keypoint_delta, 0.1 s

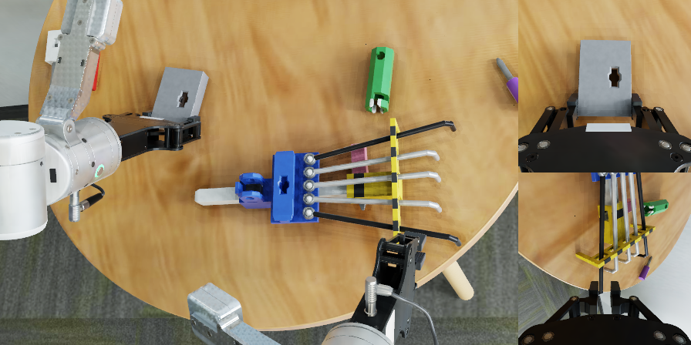R -62 652 132, 22 71 67, 15 -71 69, 11. L -315 697 299, 13 86 49, 97 -1 -24, 47. Camera 715, -28 91 31, 96 29 0

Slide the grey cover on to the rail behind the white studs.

R498458508477509492474518489 L501472497458501509545500489
